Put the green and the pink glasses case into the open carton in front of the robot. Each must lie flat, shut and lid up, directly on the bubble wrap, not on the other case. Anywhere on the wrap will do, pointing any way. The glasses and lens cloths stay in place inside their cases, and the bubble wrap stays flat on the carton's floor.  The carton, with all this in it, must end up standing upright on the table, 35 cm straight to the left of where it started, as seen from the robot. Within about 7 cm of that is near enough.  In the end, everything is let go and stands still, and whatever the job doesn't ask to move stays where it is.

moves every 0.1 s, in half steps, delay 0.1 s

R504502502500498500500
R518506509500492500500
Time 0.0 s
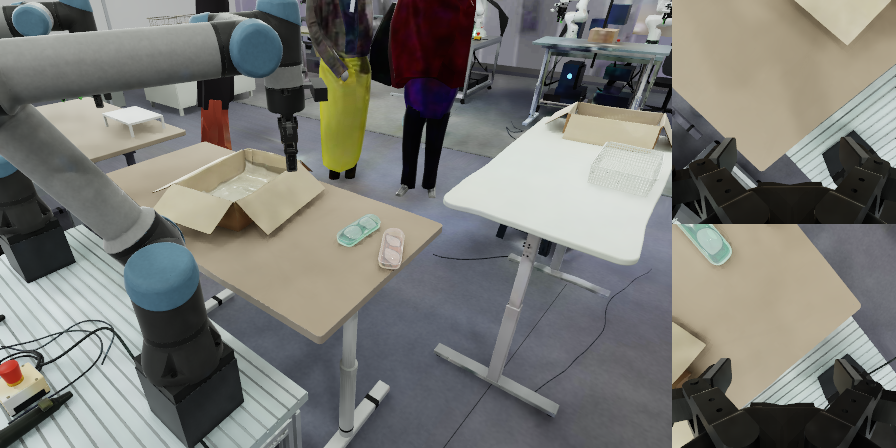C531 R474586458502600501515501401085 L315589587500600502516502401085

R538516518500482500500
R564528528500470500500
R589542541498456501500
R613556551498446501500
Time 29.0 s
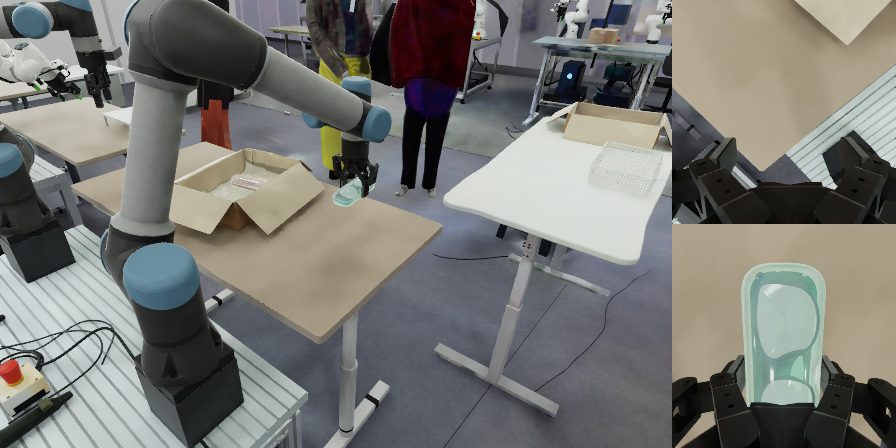C531 R507632520500600500586500449058 L315589587500600502516502401085

R271498661500374500490
R311498626500400500490
R284498627500390500490
R259500622500382500490
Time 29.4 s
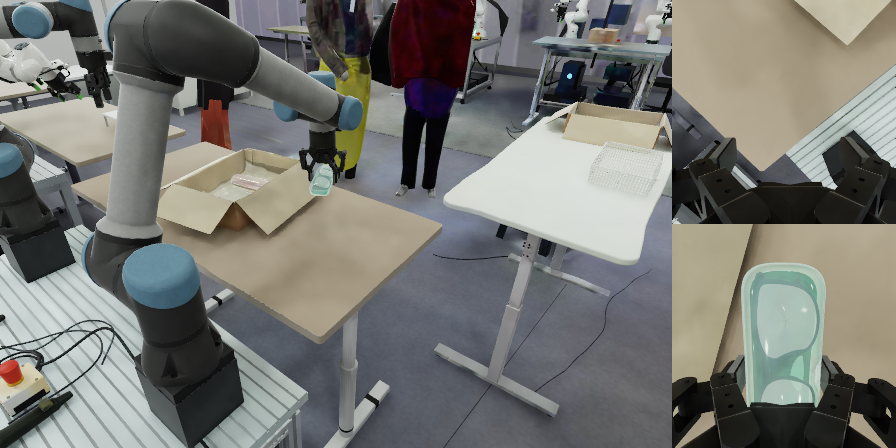C531 R483632538500600500600500493058 L315589587500600502516502401085

R303500594500406500490
R272500593500394500490
R252500584500388500490
R300500564500410500490
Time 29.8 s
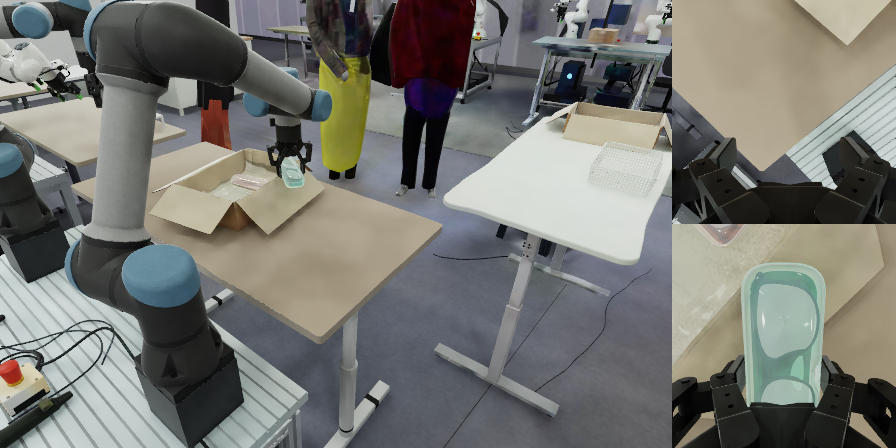C531 R457632550500600500593500536058 L315589587500600502516502401085

R282500557500404500490
R280500546500406500490
R280500539500406500490
R298500529499414498490
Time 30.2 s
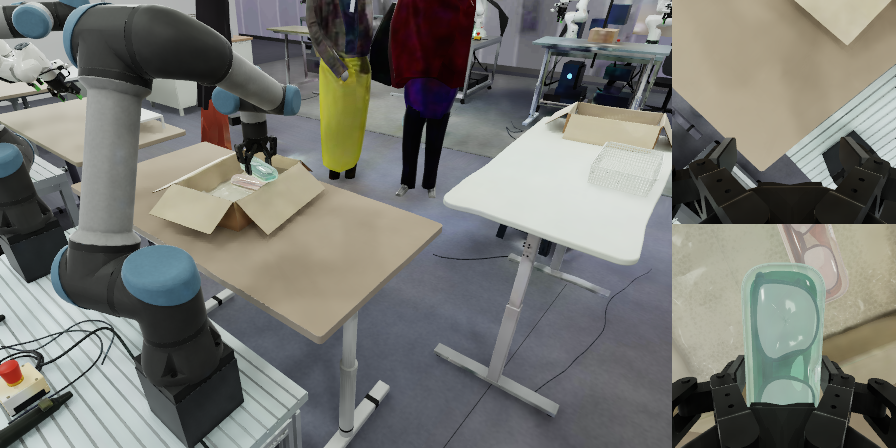C531 R431632557500600500571500570058 L315589587500600502516502401085

R340500518499432498490
R392500510499456498490
R437500505500474500490
R467500504498486501490
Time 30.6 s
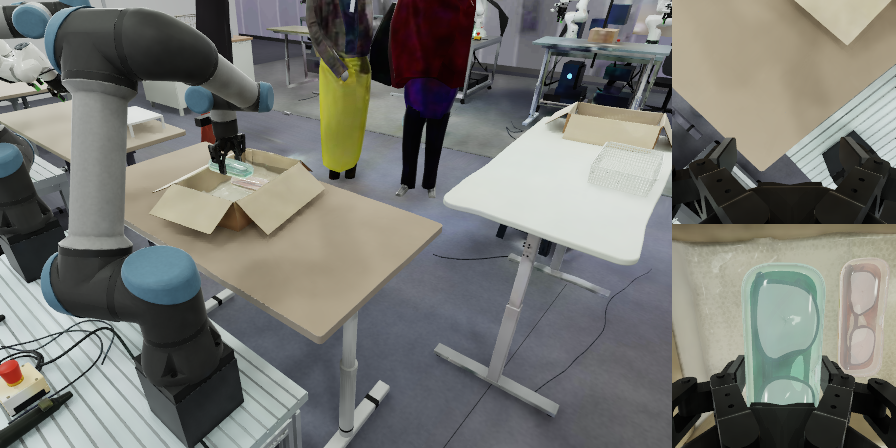C531 R413632559500600500551500586058 L315589587500600502516502401085

R484500503498494501490
R493500501
R496500501
hold
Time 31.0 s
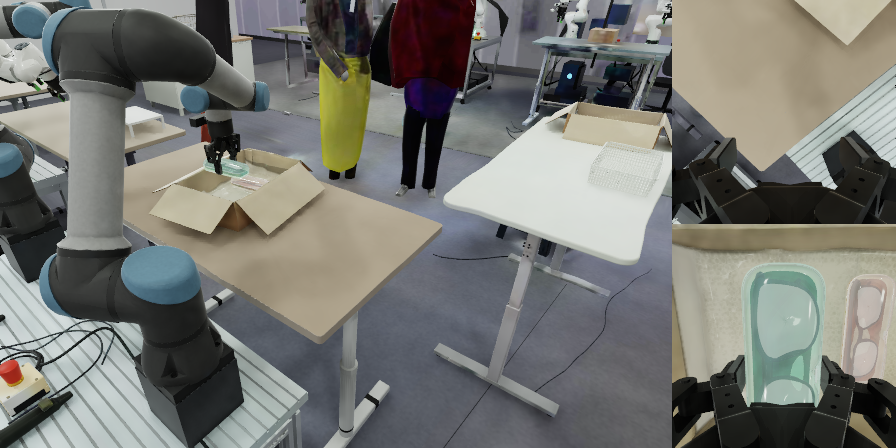C531 R411632559500600500549500587058 L315589587500600502516502401085

hold
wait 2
R500512500
R500524500
R500536500
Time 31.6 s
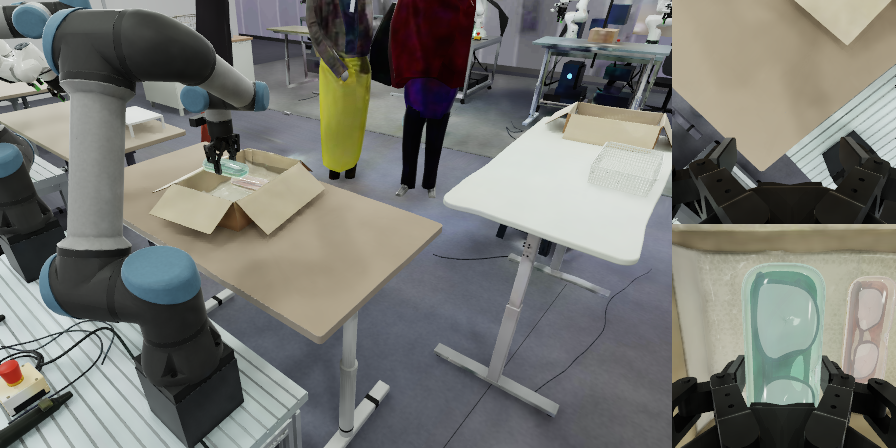C531 R411633559500600500548501587058 L315589587500600502516502401085

R502544499
R500550497
R500548497
R500550497
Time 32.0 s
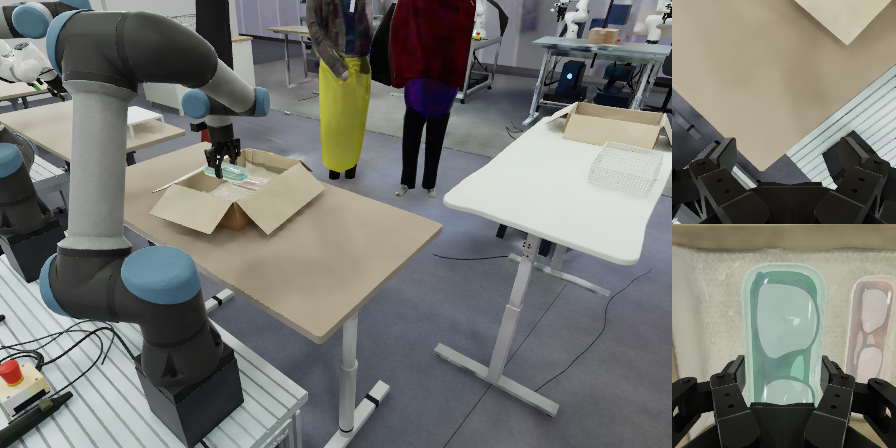C531 R411637560500600500548500587058 L315589587500600502516502401085

R500550497
R500552497
R500552497
R502554496
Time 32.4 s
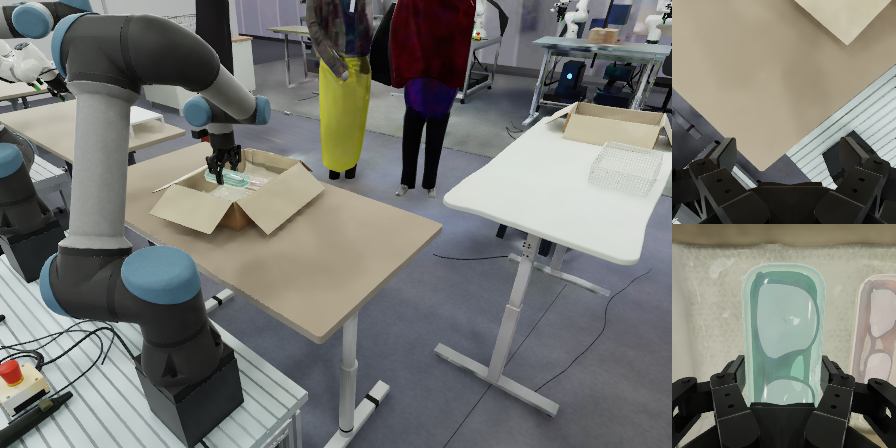C531 R411643560500600500548500587058 L315589587500600502516502401085

R501550494
R501550494
R501550494
R500552497
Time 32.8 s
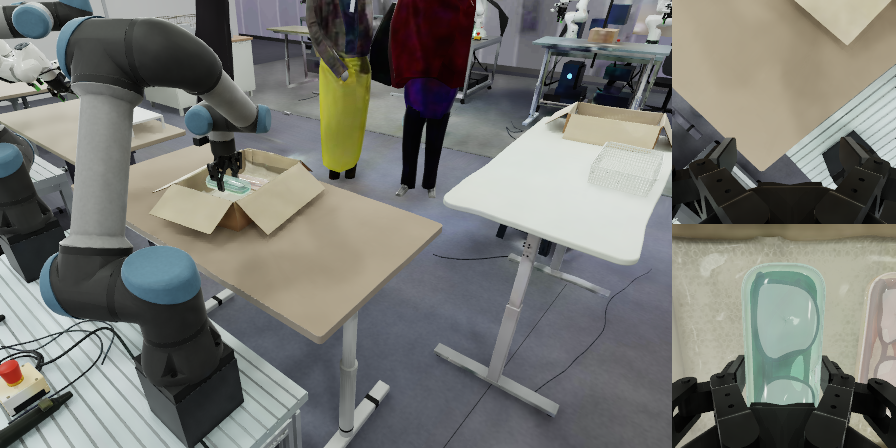C531 R411649559500600500548500588058 L315589587500600502516502401085

R500554497
R500554497
R500550497
R500542497
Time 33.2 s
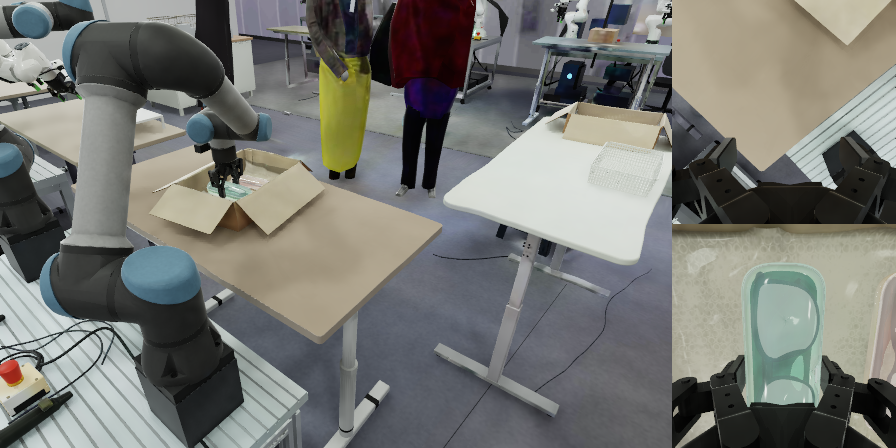C531 R411655560500600500548500588058 L315589587500600502516502401085

R501534494
R501526494
R501518494
R501512494
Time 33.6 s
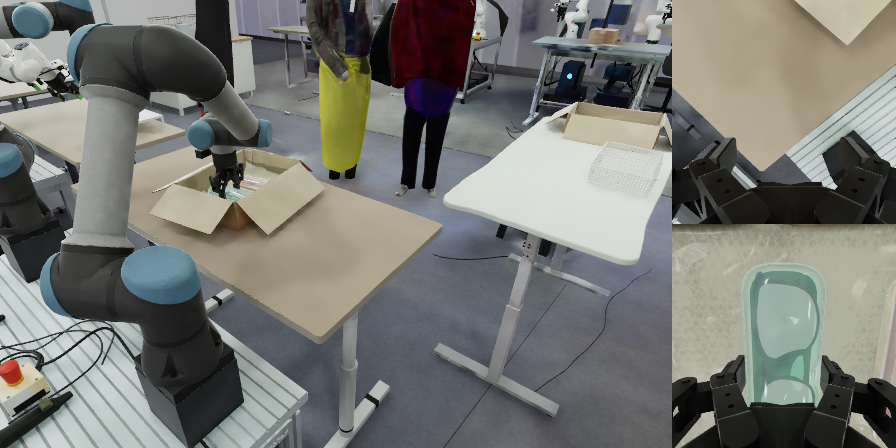C531 R411658560500600500548500588058 L315589587500600502516502401085

R500508497
R500506497
R500506497
R500504497500500500527
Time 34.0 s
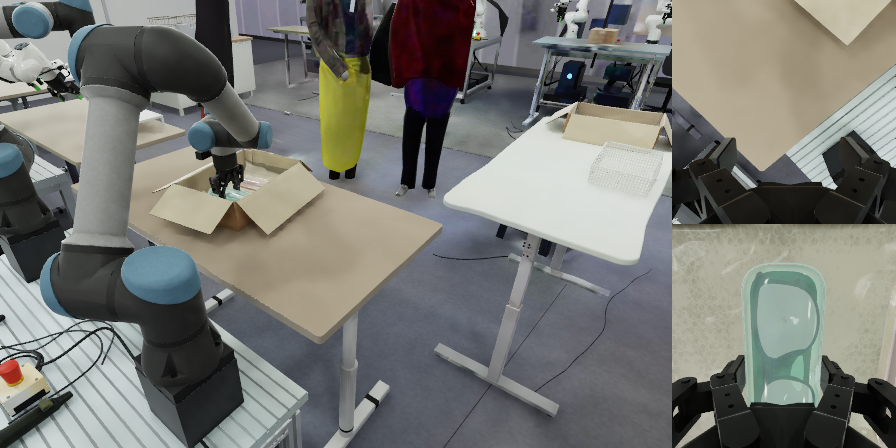C531 R411659559500600500548500588058 L315589587500600502516502401085

R502502499500500500527
R502500499500500500527
R500498500500500500527
R500498500500500500526
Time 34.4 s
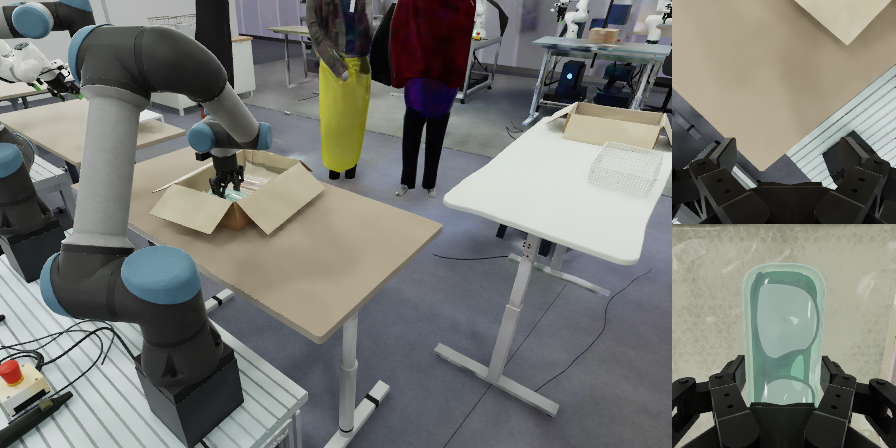C531 R410659559500600500548500587074 L315589587500600502516502401085

R501498502500500500511
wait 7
R500486500
R500476500
R500464500
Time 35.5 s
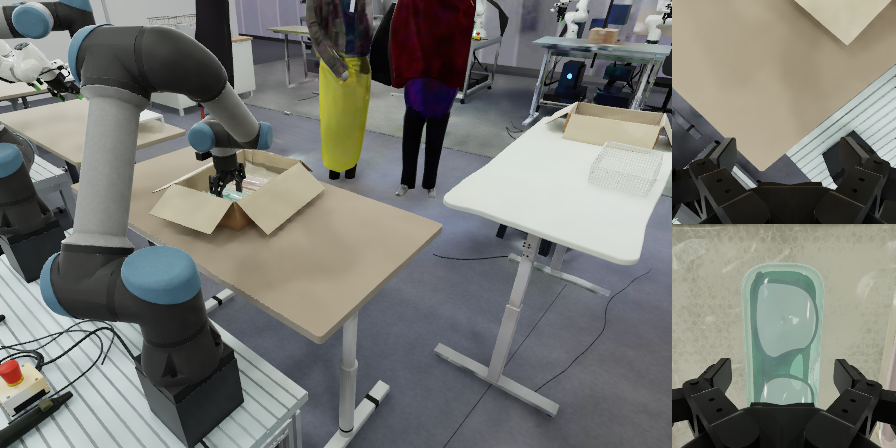C531 R411659559500600499548501588085 L315589587500600502516502401085

R500454500
R500450500
R500446500
R500446500
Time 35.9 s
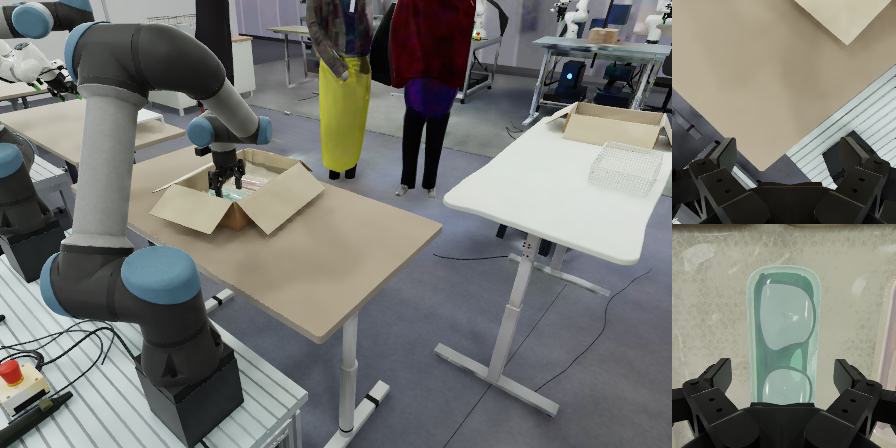C531 R411654559500600499548501587085 L315589587500600502516502401085

R500446500
R498444501
R498444501
R498444501
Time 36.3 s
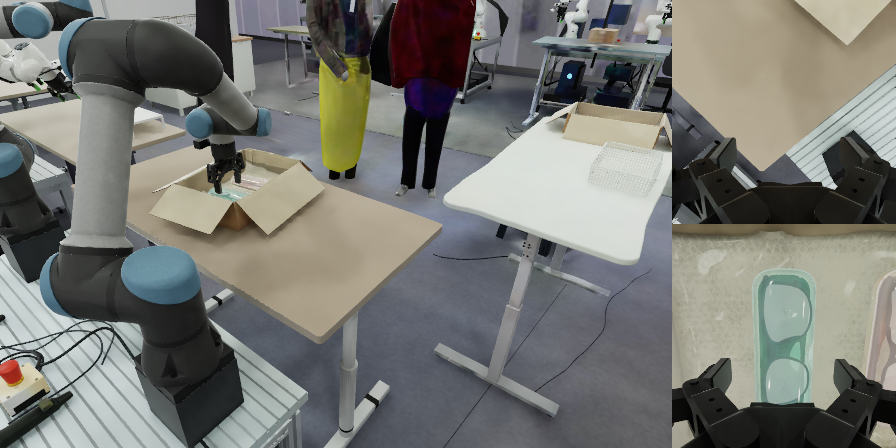C531 R411648559500600499548501587085 L315589587500600502516502401085

R498444501
R500444500
R500444500
R500444500
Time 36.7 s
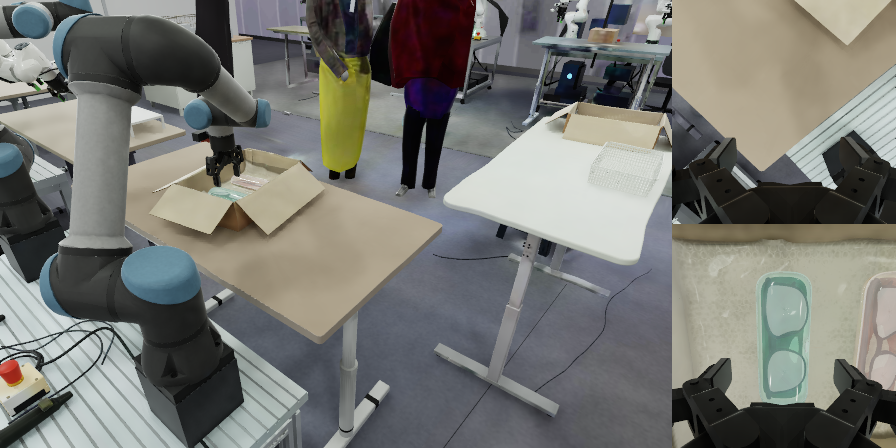C531 R411642559500600499548501587085 L315589587500600502516502401085

R500444500
R498446501
R498446501
R498458501
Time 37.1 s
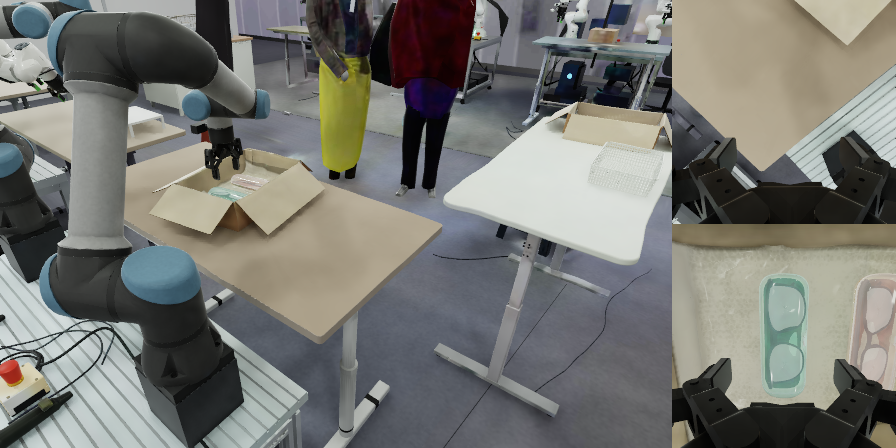C531 R411636559500600499548501587085 L315589587500600502516502401085

R500468500
R500480500
R500486500
R500490500
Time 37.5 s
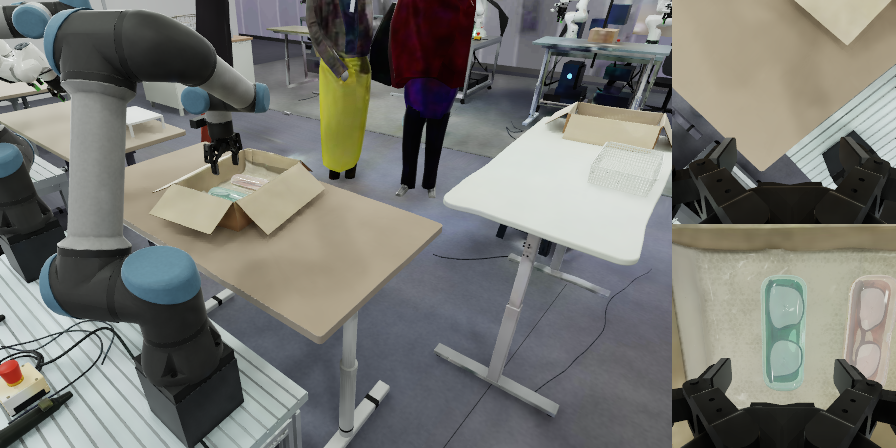C531 R411633559500600499548501587085 L315589587500600502516502401085

R500492500
R500494500
hold
hold
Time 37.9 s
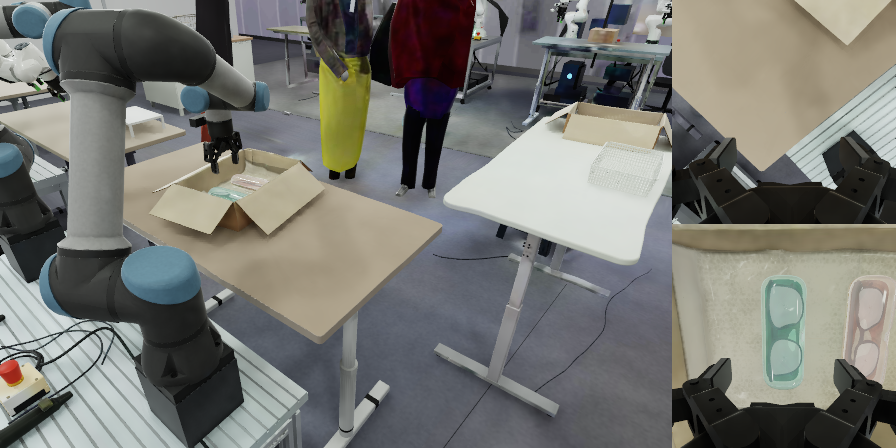C531 R411632559500600499548501588085 L315589587500600502516502401085

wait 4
R521494488500502500500
R573472454500512500500
R645444399500524500500
R710420334500538500500
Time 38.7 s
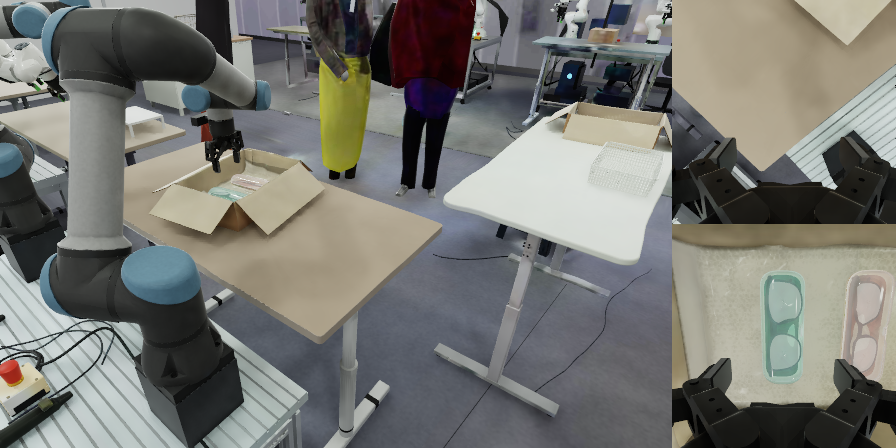C531 R416630556500600500551500586085 L315589587500600502516502401085

R681432349500534500500
R698428300500540500500
R642452345500530500500
R649454303500538500500
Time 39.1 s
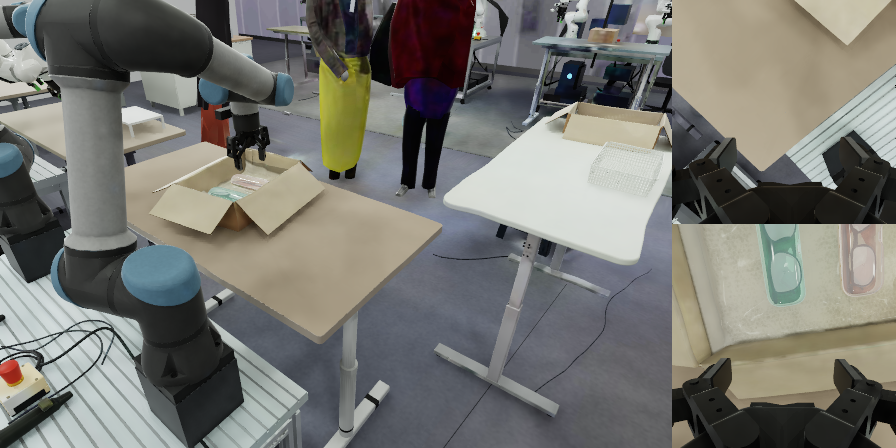C531 R440620536500600500563500577085 L315589587500600502516502401085

R641460279500542500500
R607472317498534501500
R589482318498532501500
R560492354498526501500
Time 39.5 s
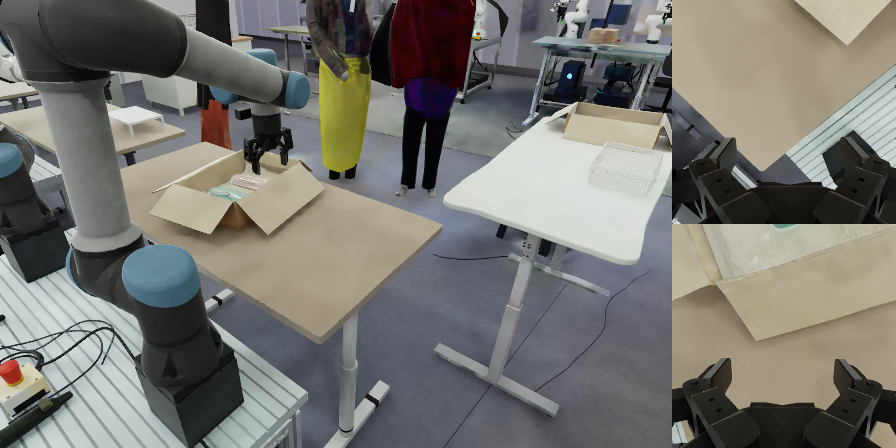C531 R456615514500600501574499567085 L315589587500600502516502401085

R538498397498518501500
R521500434498512501500
R510502464498506501500
R502504480
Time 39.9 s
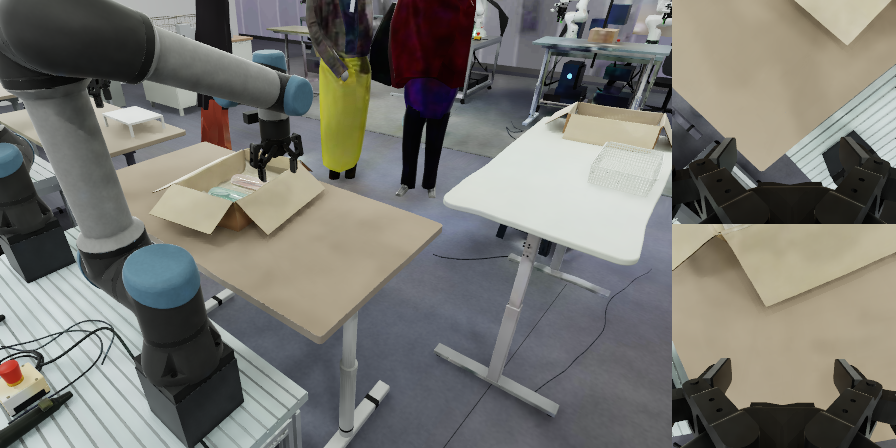C531 R461614502500600501579500561085 L315589587500600502516502401085

R500504490
R498504494
R499504496
R499504498
